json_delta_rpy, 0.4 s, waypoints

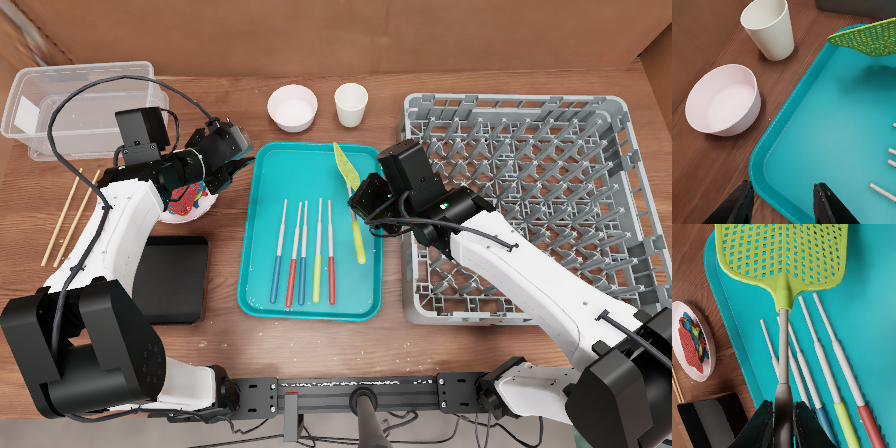R 335 -5 158, 38 50 -78, -39 -67 -63, 8. L 435 202 178, 54 -61 -57, -83 -47 -29, 30. Camera 70 35 793, 33 0 -94, -2 -100 -1

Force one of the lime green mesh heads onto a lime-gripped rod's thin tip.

{"right": {"position": {"x": 2.9, "y": 0.2, "z": -29.0}, "rotation": {"roll": -27.2, "pitch": -16.2, "yaw": 6.1}, "grip": 0.00}, "left": {"position": {"x": 35.6, "y": 96.1, "z": -36.4}, "rotation": {"roll": 14.1, "pitch": 18.0, "yaw": 25.6}}}
